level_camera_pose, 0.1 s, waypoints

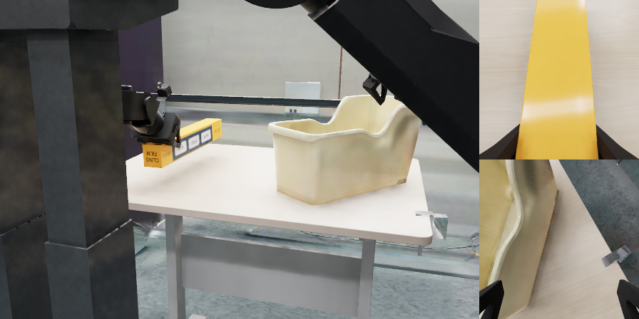R 308 128 877, 23 74 63, 71 31 -63, 89. L -172 248 1121, 28 63 72, 93 -1 -36, 48. Camera 342, 0 25 97, 100 0 0
R577532469523574563571531437089 L457562530528563572593499464048

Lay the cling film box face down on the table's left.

R577532469524574563571531437090 L452568530525566571595499467003
